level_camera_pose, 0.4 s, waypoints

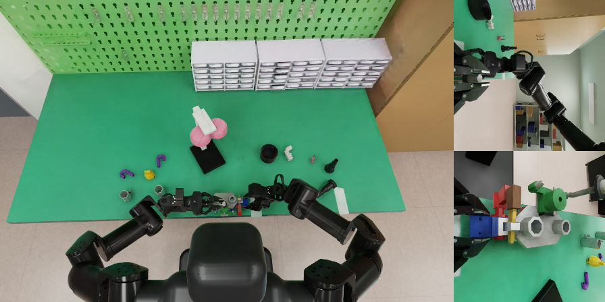R 83 1223 352, -68 74 -1, -2 0 100, 32. L -27 1072 306, 100 2 2, 2 0 -100, 12. Camera 1248, 0 89 45, 100 0 0
R521806338432574499498500600032 L493768327600502502502500400012

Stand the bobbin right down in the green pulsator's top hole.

R521806338433574498497499600018 L494770327600500503503500400000
